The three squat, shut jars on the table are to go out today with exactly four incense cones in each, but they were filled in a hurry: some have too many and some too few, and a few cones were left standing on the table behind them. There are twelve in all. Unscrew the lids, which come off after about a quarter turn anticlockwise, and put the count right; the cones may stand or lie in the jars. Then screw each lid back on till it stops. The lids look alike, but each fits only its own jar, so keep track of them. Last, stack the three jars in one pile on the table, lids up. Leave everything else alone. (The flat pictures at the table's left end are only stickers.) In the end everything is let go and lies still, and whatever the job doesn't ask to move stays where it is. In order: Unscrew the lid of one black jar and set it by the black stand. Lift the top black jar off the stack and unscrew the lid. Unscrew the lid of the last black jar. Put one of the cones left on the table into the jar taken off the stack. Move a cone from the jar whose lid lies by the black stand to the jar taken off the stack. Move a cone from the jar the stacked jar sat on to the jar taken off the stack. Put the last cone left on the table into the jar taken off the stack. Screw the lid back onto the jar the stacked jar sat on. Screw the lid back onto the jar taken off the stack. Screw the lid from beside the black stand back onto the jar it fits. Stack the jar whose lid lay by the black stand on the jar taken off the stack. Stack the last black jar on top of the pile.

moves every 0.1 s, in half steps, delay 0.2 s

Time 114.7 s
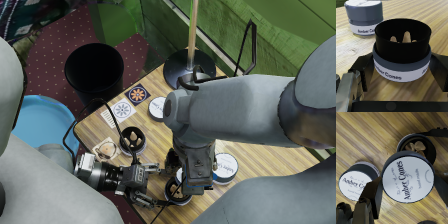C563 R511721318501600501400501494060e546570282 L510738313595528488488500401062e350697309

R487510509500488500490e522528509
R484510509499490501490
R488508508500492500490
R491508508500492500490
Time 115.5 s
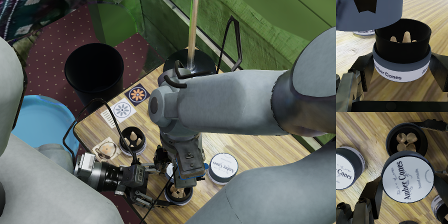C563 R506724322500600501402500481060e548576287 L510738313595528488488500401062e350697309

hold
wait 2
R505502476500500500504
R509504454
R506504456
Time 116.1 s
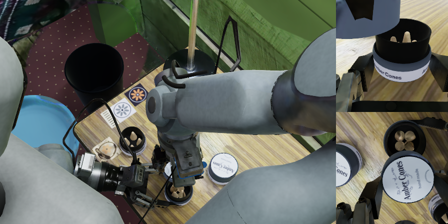C563 R506724322500600501402501480060e549577287 L510738313595528488488500401062e350697309

R504506469
R505508476
R504512477
R502514484
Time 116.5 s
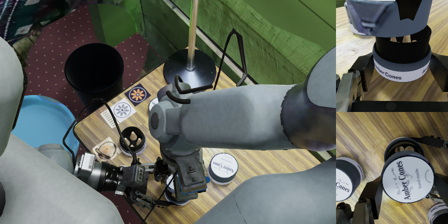C563 R507725316500600501402500480060e551578284 L510738313595528488488500401062e350697309

R503520492
R502522496e514526509
R501516499e514524506
R501514499
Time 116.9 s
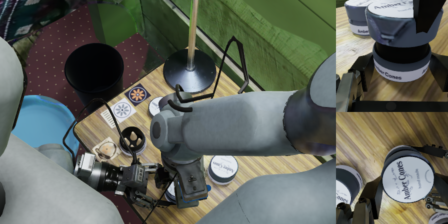C563 R507729313500600501402500480060e553580285 L510738313595528488488500401062e350697309

R501514499
R501514499
R501512499
R501512499
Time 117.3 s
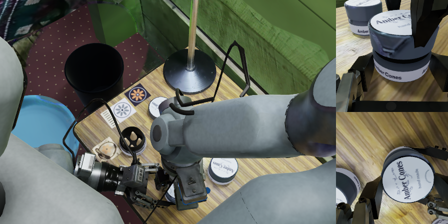C563 R507731313500600501402500480060e554583286 L510738313595528488488500401062e350697309

R501508499499508499500e513518499
R503504500499518499500e516516493
R503504500499530501500
R503504500500540500500
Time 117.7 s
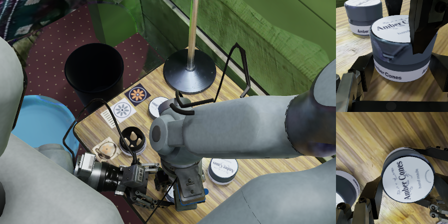C563 R507732313501600501401501484060e555585287 L510738313595528488488500401062e350697309

R501504499500550500500
R501502499500554500500
R503502500500556500500
R503502500500556500500
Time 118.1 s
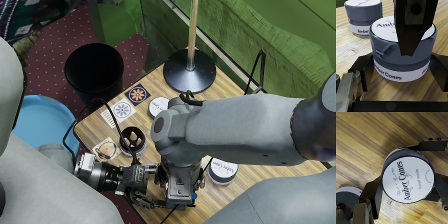C563 R507732313500600500402500521060e558588285 L510738313595528488488500401062e350697309

R503502500500556500500
R503502500500556500500
R503502500499554499500
R503502500499556499500
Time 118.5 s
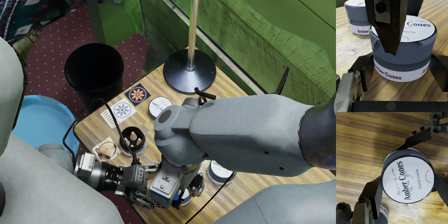C563 R506732313500600500419500558060e561591283 L510738313595528488488500401062e350697309

R503502500500556500500
R503502500501556499500
R503502500501556499500e513520491
R503502500500556500500
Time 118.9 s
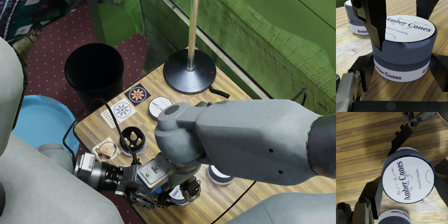C563 R506732314500600500449500586060e564595280 L510738313595528488488500401062e350697309

R503502500500548500500
R503502500499542499500
R503502500500524500500e499500501
R501502501500508500500e494490505
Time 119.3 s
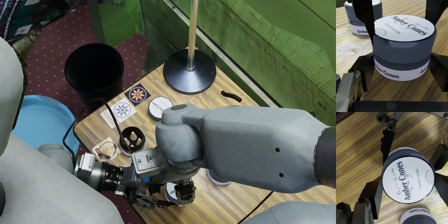C563 R506732314500600500478500598061e567599278 L510738313595528488488500401061e350697309

R504502502
R504502502
R504502502
R504502502
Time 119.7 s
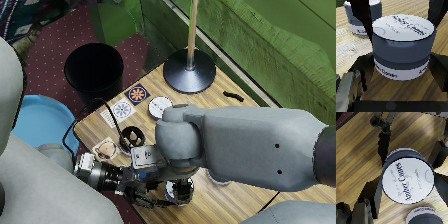C563 R506732314500600500485500599061e567599278 L510738313595528488488500401061e350697309

R504502502
R503502500
R503502500
R504502502
R504502502
hold
hold
R503502500500500500517 L500500500500500500518
R503502500500500500517 L500500500500500500518
R501500499500500500513 L500500500500500500514
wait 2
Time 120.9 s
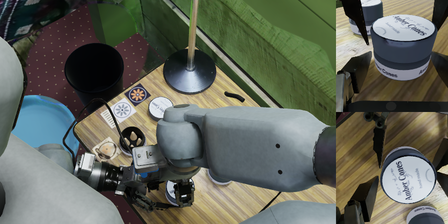C563 R507733314501600500485501599075e567599278 L510738313595528489488500401076e350697309

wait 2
R500480500 L472492502
R500462500 L442484505
R497460503 L440484507
R495472524500490500500e465446519 L460462510
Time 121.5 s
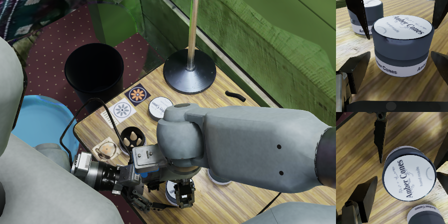C563 R507731314500600499485501599076e566597278 L506737314595528488488500401078e348694309

R490480542500480500500e453444541 L473438515
R503488541503486497500 L486448511
R500494547501484499500 L478458521
R491496561500474500500e463482548 L464460531
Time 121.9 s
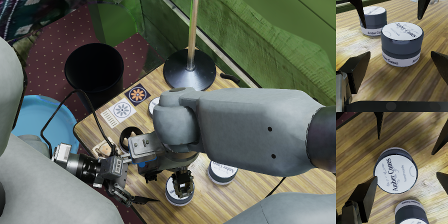C563 R505725318500600499477500597076e561589281 L498730316595528488488500401078e339686312

R494496558501480499500e466484543 L469466529
R498498554501484499500 L466476531501498499500e473462509
R493502554500478500500 L456482541e470452512
R491502558501478499500 L452486548
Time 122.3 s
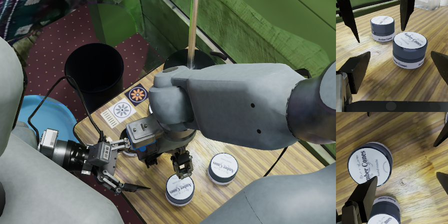C563 R504725328500600499463501593076e555586287 L493723321595528489489500401078e334679316

R491504558501480499500 L452492551
R490504559500478500500e495528530 L450502552501498501500
R491504558500478500500e501536527 L450512555
R485506560501478501500 L450522552
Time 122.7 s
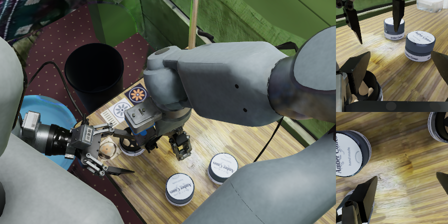C563 R502725338501600500448501586076e551587294 L484720331596527490490500401078e328669320

R487508562501476501500 L452530554
R491508558500478500500 L457532548
R492510559500478500500e499546528 L466536537500498503500e497500494
R490510559500478500500e505554526 L476538528e502512487
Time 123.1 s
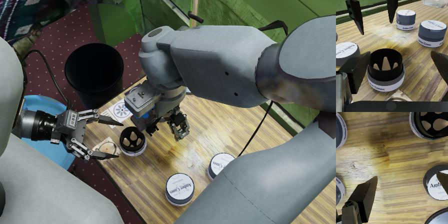C563 R500727349500600500434500575076e549593300 L474723341596527491490500400078e326662323

R484510553501482501500 L482536522
R490506534501490501500 L491520514
R494506525500492500500e508536509 L497516503
R495506527500490500500e512544507 L501516499
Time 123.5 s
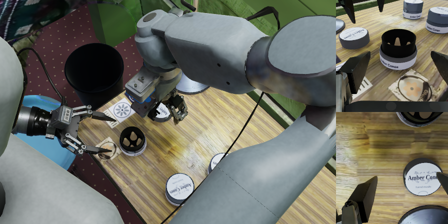C563 R498728359501600500424500565076e549600305 L470729346596528491491500400078e326663323

R488506525500490503500 L501518499500498500500
R494504522501492501500 L501514499
R495504518500494500500 L501512499
R494504517500494500500e511538503 L501512501
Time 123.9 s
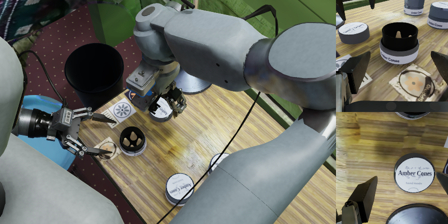C563 R498730363501600500420500560076e549606307 L470732346596528492492500400078e327665322

R497504517e514546500 L500510500
R491506514500496503500 L501510499
R494504514 L501510499
R497502508 L501506499
